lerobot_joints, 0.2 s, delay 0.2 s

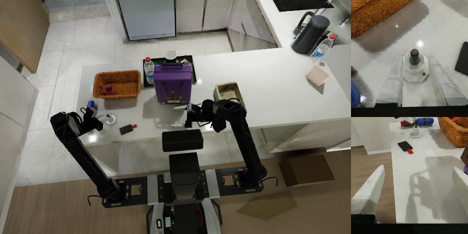R joints 28 137 -39 -84 50 -14, 340 7 132, 19 97 -15, 98 -19 0, 94. L joints 29 130 -52 -20 -59 56, 409 406 75, 64 -61 -47, -69 -73 0, 33. Camera -141 27 1065, 46 -3 -89, -10 -100 -2
{"right_j1.pos": 28.0, "right_j2.pos": 137.1, "right_j3.pos": -39.3, "right_j4.pos": -84.2, "right_j5.pos": 50.2, "right_j6.pos": -13.5, "right_grip.pos": 95, "left_j1.pos": 29.2, "left_j2.pos": 130.1, "left_j3.pos": -52.2, "left_j4.pos": -20.3, "left_j5.pos": -58.5, "left_j6.pos": 56.2, "left_grip.pos": 33}

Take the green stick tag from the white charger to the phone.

{"right_j1.pos": 28.0, "right_j2.pos": 137.1, "right_j3.pos": -39.3, "right_j4.pos": -84.2, "right_j5.pos": 50.2, "right_j6.pos": -13.5, "right_grip.pos": 96, "left_j1.pos": 27.6, "left_j2.pos": 131.1, "left_j3.pos": -52.1, "left_j4.pos": -22.9, "left_j5.pos": -57.4, "left_j6.pos": 53.8, "left_grip.pos": 35}
